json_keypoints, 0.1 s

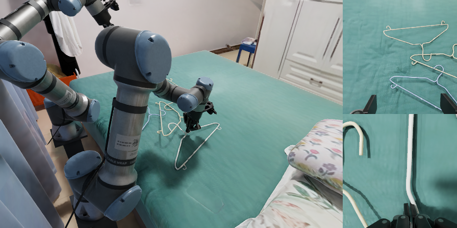R 540 -115 32, -8 22 -97, -3 -98 -22, 5. L 373 308 432, 47 1 -88, -1 -100 -1, 88. Camera -20 -804 745, 45 69 -57, 84 -55 0
{"right": {"points": [549.4, -140.9, 148.9, 540.0, -102.4, 34.9, 539.2, -127.1, 29.5]}, "left": {"points": [316.2, 306.8, 537.4, 372.4, 253.9, 430.9, 373.5, 361.5, 432.4]}}

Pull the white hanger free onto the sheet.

{"right": {"points": [540.0, -121.9, 162.1, 533.5, -85.6, 47.5, 531.2, -105.0, 43.2]}}
